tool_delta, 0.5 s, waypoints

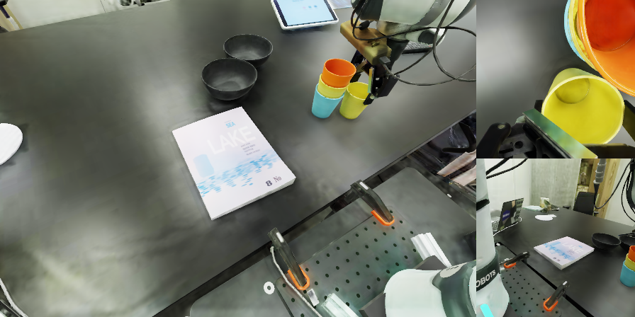R 351 408 526, 0 100 0, -23 0 97, 78. Camera 483, 2 81 58, 100 -3 0

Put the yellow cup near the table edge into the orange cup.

R516502309500500500460
